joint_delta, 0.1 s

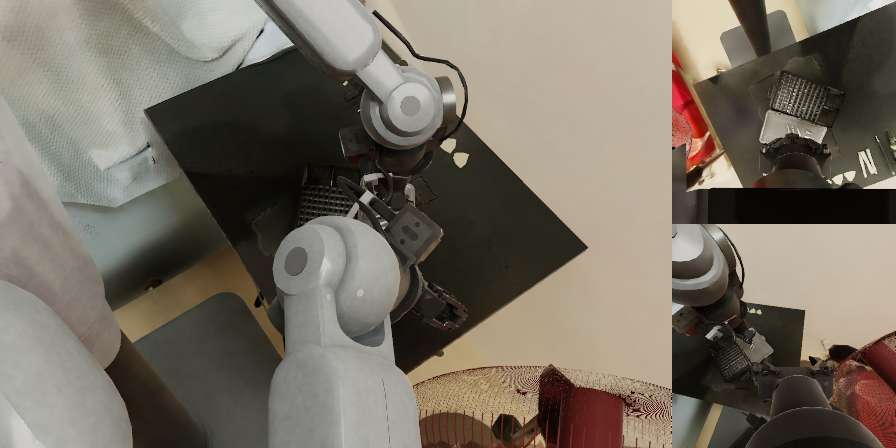R joints -40 20 -10 136 115 -35 66, 407 -205 175, 53 10 -84, 18 -98 -1, 89. L joints 150 88 -85 -75 18 -35 53, 475 -38 55, 3 8 -100, 37 92 8, 4. Camera 123 -398 850, 30 42 -86, 82 -57 1

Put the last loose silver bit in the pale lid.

L537516490547481522497496
